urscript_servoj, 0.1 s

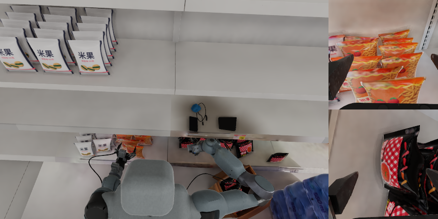R joints -25 26 -33 100 -12 -10 -45, 476 -249 250, 35 28 -89, 86 26 43, 96. L joints 102 -73 -32 -129 -13 13 2, 413 199 385, 95 -17 -27, -18 -98 1, 101. Camera -82 -36 1602, 55 0 -84, 4 -100 2
servoj([-0.4328, 0.4455, -0.5692, 1.7536, -0.2031, -0.1680, -0.7898]) # right
rq_move(15) # right
servoj([1.7875, -1.2794, -0.5528, -2.2465, -0.2331, 0.2200, 0.0269]) # left
rq_move(0) # left

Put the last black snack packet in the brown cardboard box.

servoj([-0.4016, 0.5228, -0.5765, 1.7093, -0.2178, -0.2035, -0.8328]) # right
rq_move(42) # right
